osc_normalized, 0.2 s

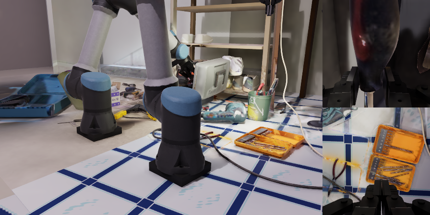R 444 -261 496, 5 2 -100, 26 -97 -1, 1. L 660 245 165, 39 -40 -83, -18 85 -49, 23. Camera -586 -743 414, 68 69 -26, 71 -70 0

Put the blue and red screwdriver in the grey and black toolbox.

[0.000, 0.000, 0.000, 0.000, 0.000, 0.000, 1.00, -0.008, 0.014, -0.022, 0.006, 0.002, 0.006, 1.00]
